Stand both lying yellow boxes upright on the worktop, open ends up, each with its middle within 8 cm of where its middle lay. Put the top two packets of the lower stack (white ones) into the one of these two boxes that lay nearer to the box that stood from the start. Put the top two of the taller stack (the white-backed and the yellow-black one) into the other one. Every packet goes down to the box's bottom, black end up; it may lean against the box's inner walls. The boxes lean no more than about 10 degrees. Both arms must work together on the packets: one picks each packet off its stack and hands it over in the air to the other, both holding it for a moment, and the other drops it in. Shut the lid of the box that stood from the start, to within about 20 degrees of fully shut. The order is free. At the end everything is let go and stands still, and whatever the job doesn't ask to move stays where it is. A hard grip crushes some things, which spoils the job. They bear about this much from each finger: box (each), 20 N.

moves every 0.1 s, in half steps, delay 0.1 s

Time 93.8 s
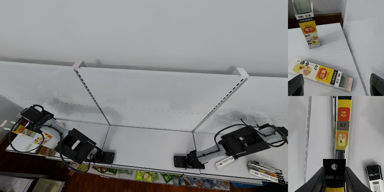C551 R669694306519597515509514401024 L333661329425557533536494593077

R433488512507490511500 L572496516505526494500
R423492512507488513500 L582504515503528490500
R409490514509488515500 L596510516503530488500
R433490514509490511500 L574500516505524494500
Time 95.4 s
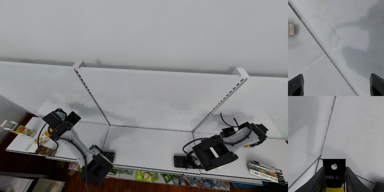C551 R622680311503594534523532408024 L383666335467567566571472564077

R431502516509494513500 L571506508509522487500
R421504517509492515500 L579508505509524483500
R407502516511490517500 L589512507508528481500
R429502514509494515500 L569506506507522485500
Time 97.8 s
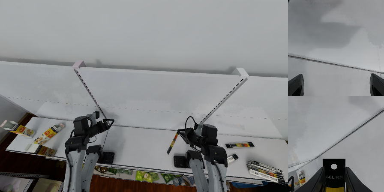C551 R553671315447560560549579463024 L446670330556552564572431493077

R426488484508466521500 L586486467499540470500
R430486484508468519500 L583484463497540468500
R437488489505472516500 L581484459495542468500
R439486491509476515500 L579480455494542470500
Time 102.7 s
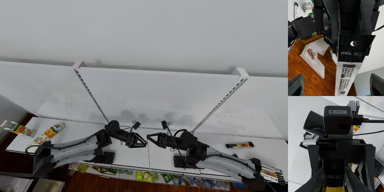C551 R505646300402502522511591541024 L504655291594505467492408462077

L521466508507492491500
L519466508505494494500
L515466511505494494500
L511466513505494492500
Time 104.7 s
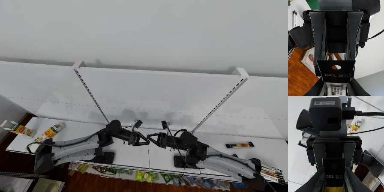C551 R505646300402502522511591541024 L507650292596503471490409459024

L500502500498500500494
L500502500498500500494
hold
L500502500498500500504
L500502500498500500490
hold
L500502500500500500504
hold
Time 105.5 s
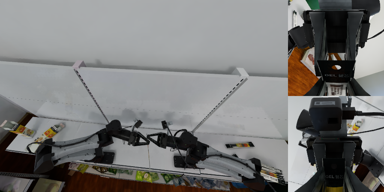C551 R505646300402501522511591541024 L507650292596503471490409459023

hold
hold
hold
R500500500502500500514
R500500500502500500508
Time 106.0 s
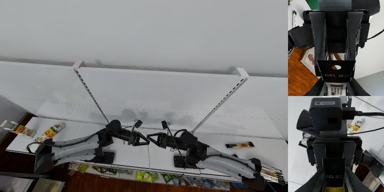C551 R505646300402501522510591541030 L507650292596502471489409459023

L498506500
L498508500
L498508500
L500506500
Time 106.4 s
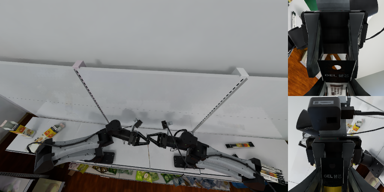C551 R505646300402501522510591541032 L507650292596502471489409459024

L500506500
R508500497 L496506500500500502490
R514500497 L492506503500500502504
R532502501498504496500 L479504510500498502500
R545504506496506494500 L465500517502494500500
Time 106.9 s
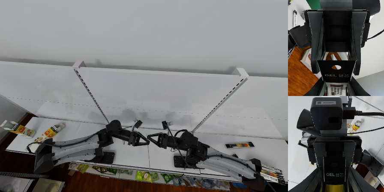C551 R507648299403504523513591540032 L506651293596504471492409460024

R558506519491512491500 L451498532502486502490
R564504525489514489500 L443500541504482506490
R567502529485516485500 L444504553507472507504
R566488525485518487500 L447506557509466509500
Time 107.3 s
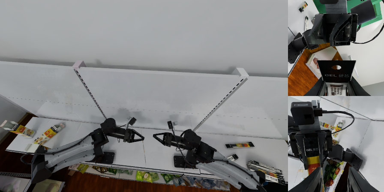C551 R519658307409523535533591526032 L496653301598510486504408460024

R564488517485516485500 L445508561509462511500
R563492513485516483500 L443506567509456511490
R565492507487516483500 L441500567511454511504
R563494505487516483500 L439496567513454511500
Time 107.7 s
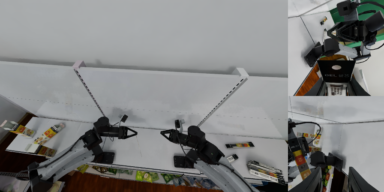C551 R532664311421543543550587504032 L486659310598520508522409464024

R560496503487516483500 L435490566513452513500
R560500503487518483500 L433480562515454513490
R560500501489520483500 L431472558517454513490
R560500501492520481500 L428472554517454515504
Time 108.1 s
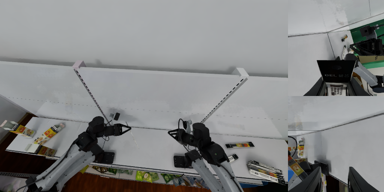C551 R545670311436560547560578481032 L474662320589531532540413472024

R560498503494520480500 L424472551517454517500
R565502507494522478500 L420472549518454519500
R567502506494522476500 L418468547518454519500
R571504506492520475500 L417466541516456521490
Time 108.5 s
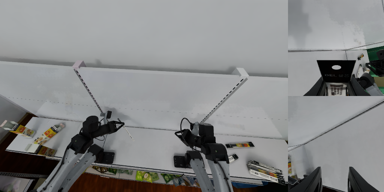C551 R555674311451572549563568463032 L463663326576539551554418482024

R575504504492520475500 L415464537516458521490
R581506503492520471500 L416460533514460523504
R558498503498508476500 L442464523513472517500
R562498501496508474500 L446462521513476517500
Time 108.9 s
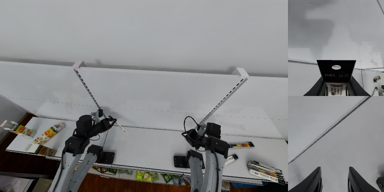C551 R568678311468582548562557446032 L450661332557546568566425495024

R572502498490512475500 L438470521508472519490
R570502496490512477500 L441468519507474517490
R574504494488510479500 L443466517508476519504
R582504491486510477500 L439466515506474520500
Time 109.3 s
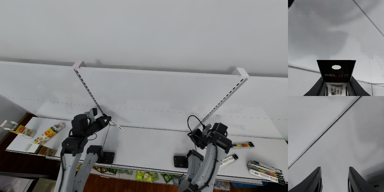C551 R578681311478587544560548436032 L441660334544550575572430504024

R585504489484512477500 L435464517506472520500
R589504487486510477500 L435462517506472520500
R593504486488510477500 L435462513504474520490
R595504486486510479500 L433462514502474520490
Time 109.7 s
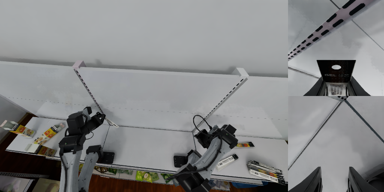C551 R591685309488592537557537427032 L431657336527553580575437517024

R569498490491504483500 L451468510503482518504
R571498488491506483500 L451468508503482518500
R579500485491508483500 L442464507501480518500
R591502482488510481500 L430458508502474520490
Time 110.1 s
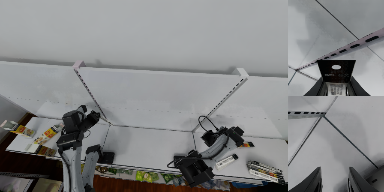C551 R603688307495595532555529422032 L423655338514556582577442527024

R569498484491508487500 L449466508501482516504
R569498482491508485500 L446466504501482516500
R581496481493510483500 L438464503500480518500
R593502478491510483500 L426458506500476520490
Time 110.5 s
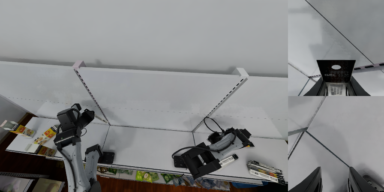C551 R614691305501596527552523417032 L413652339500558582577448537024

R569498482491508487500 L444464505499482516490
R569498480491508487500 L440464501500482518504
R580498477493510485500 L432462500500478518500
R594502472491512485500 L420458501500474520500
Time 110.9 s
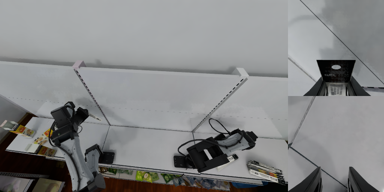C551 R625695302506597523548517414032 L403649340487559580575454547024

R568498476493508489500 L440464501500482518490
R570498476493508487500 L434460500500482520490
R580498475493510485500 L424454498500478522504
R592502470491512485500 L410448500500474522500
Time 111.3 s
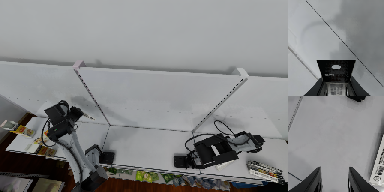C551 R637698298512597519544512411032 L391646340473560575572461558024

R568498474493508489500 L432458500500482518500
R570498474493508489500 L430458498500482518490
R580500473493510487500 L423454494500480522490
R592504468493512485500 L409450494500476524504
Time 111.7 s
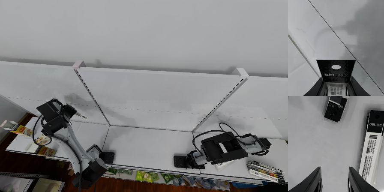C551 R646701295517597516541508409032 L381644340463560571568466565024

R568500474495510488500 L431458494500480520500
R558500477495508488500 L431458492500480518500
R558502479495508488500 L421456489500478520490
R564508477495508488500 L408448486500474524490
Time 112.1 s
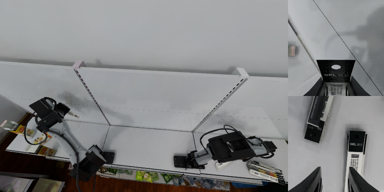C551 R655705292521597513538504408032 L369642340452559565562471573024

R550504480495508492500 L431456488498480518504
R539502485497506492500 L431458488498480518500
R533502489497504492500 L421454487500480520500
R531508489499504492500 L408452484498476522490
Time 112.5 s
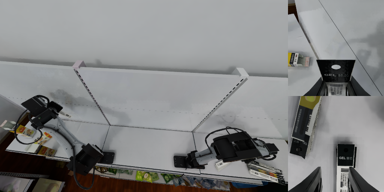C551 R660708290524596511536502407032 L357639339442557558557477579024

R521508490498504496500 L430460484498480518490
R513506491 L430458484498480518504
R507508493 L422452480500478520500
R507508493 L408448480500476522500
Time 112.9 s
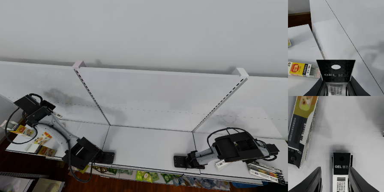C551 R662709290526596511536501407032 L345636338433554551550482585024

R503508494 L430460482498480518500
R500508494 L430460480498480518490
R499506492 L422454478498478520504
R500506494 L408450476500474522500
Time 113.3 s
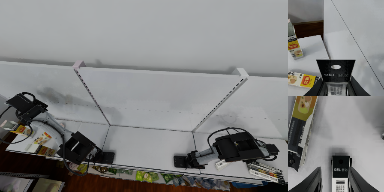C551 R663710290526596511536501407032 L333634336425550543543487589024

R501504494 L430462478500480518500
R500504494 L432464476497480516490
R501504494 L424456474498478520490
R501502494 L409452473498474522504
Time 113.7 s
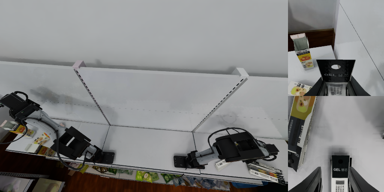C551 R662710289526596510535500407032 L321632334418545535535490593024

L432464476499478516500
L432466474499478516500
L423458472500478520500
L409454467500474524490
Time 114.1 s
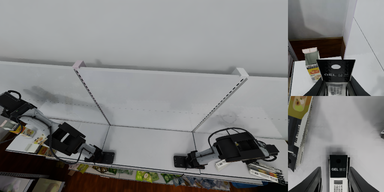C551 R663711289526596510535500406032 L310630332412539527526493596024

L431466472497478516490
L431472472497478516504
L425464470500476520500
L417464467500474520500
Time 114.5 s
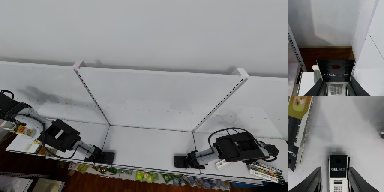C551 R663711289526596510535500406032 L298628329407532517517496598024

L439476471499480514490
L448482476499482512490
L454478478499484512504
L452478480499486512500
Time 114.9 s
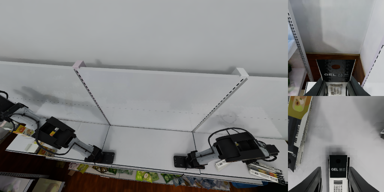C551 R663711289526596510535500406032 L289629327405528510509497600024

L458484479499486510500
L466488483499490506490
L475488488499492506490
L479486490500492506504
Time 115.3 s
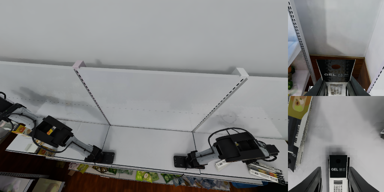C551 R663711289526596510535500406032 L284632326404528506506499600024

L481488490500494506500
L481486492500494506500
L483486491500494504490
L483488491500494504490
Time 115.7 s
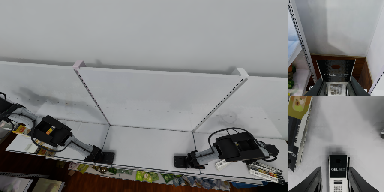C551 R663711289526596510535500406032 L283633326404529505505500600024

L485486491500496504504
L487484491500496504500
L489480491500496506500
L489480491500496506490
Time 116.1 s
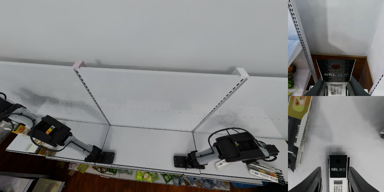C551 R663711289526596510535500406032 L282634326404529504505500600024

L491480491502496506490
L491480491502496506504
L491482493502496504500
L494486495
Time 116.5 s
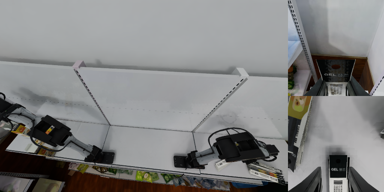C551 R663711289526596510535500406032 L281632325404527503503500600024

L498494498500498502490
hold
L500504500500500500504
L500504500
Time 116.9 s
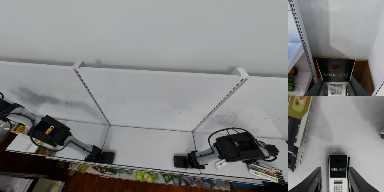C551 R663711289526596510535500406032 L281631325404526503503500600024

L500506500
L500506500
L500506500500500498490
L500508500
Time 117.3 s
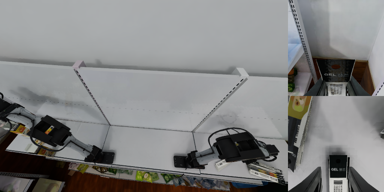C551 R663711289526596510535500406032 L281631325403526503502499600024

L500508500500500498504
L500506502
R504502502 L498512502
R506504501 L498516502500500496490
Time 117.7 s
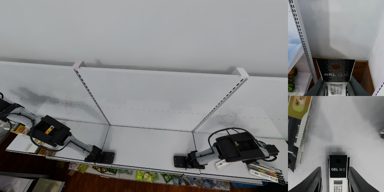C551 R663711289526596510535500406032 L281631325403526503502499600024

R514512503500502500509 L494526504498500494490
R522516504500502500509 L490536505497500492504
R526518504500502500505 L489544507497502490500
R526514504 L489544507497502490500
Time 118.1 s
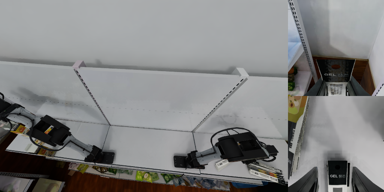C551 R665714289525596510534501406041 L280634325404528502502500600024

R520508504 L490538505497502492490
R514504503 L492532505498500494490
R510498503 L496528504500502496504
R508494503 L498526504
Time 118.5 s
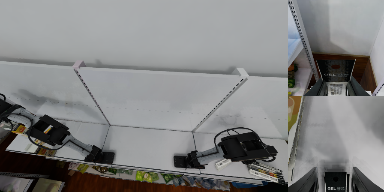C551 R666717289525596510533501406041 L278638326405530502502501600024

R508494503 L496540502
R508494503 L496554502500502500490
R508494503 L496572500500500498504
R508494503 L498574500
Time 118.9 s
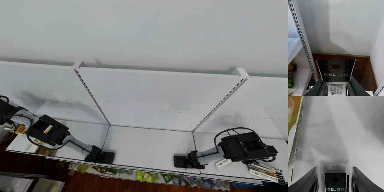C551 R667716289525596510533501406041 L277645326404529502502501600024

R504496502 L498556500
L498548500500502498490
L498542500
L498540502500502498504
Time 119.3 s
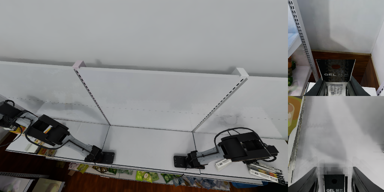C551 R667716289526596509533500406041 L277652325404529501502500600024

L498540502
L498534502
L500526502500502498490
L500524504
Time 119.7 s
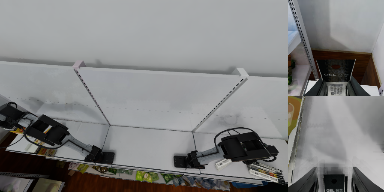C551 R667716289526596509533500406041 L277656325404529501502501600024

L498526504500502500504
L498530504
L500530502
L500522502500502496490
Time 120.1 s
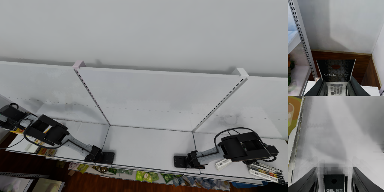C551 R667716289526596509533500406041 L277659325404528501501500600024

L500514502
L500508504500502498504
L500508504
L500508504
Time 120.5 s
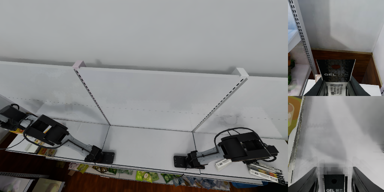C551 R667716289526596509533500406041 L277660325404528501501500600024

L500508504500502498490
L500508502
L502506502500502500504
L502504502
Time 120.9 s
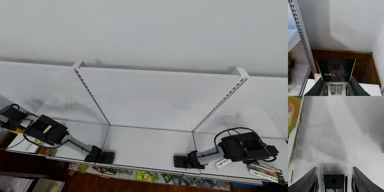C551 R667716289526596509533500406041 L277660325404529502502501600024

hold
L500496502
L500496500
L500496500500500500490
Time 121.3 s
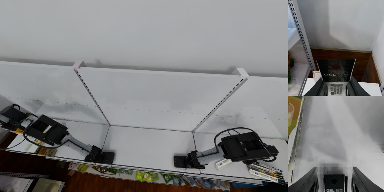C551 R667716289526596509533500406041 L277661325404529502502500600024

hold
L500498500500500500504
hold
R498502500
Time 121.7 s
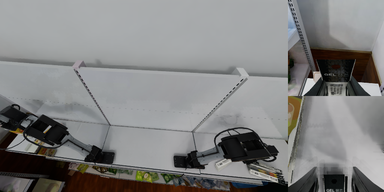C551 R667716289526596509533500406041 L277661325404529502502500600024

R498504502 L500498500500500500522
R496508502 L500498500500500500522
R496510500 L500498500500500500513
R492512501
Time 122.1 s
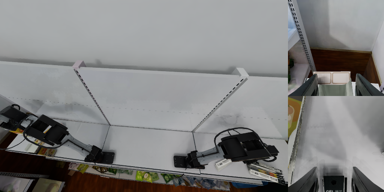C551 R668715289527596510533500406041 L277661325404529502502500600044

R490512501 L510494499
R488512501 L520490500
R488514501 L542484498
R488514501 L558470499
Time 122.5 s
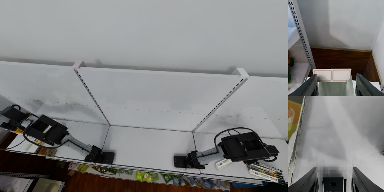C551 R668716289527596509533500406041 L279664324405532502502502600045

R490512501 L554450497502500506500
R494508500 L551440506503500510500
R496506500 L547452506503500508500
R498504502 L543468506
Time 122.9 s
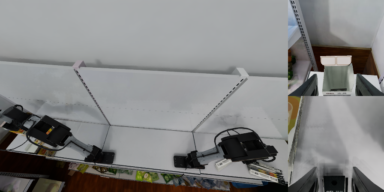C551 R667717289526596509533500406041 L285660324405531503503501600045

L536470503
L534470501
L530470501
L530468501
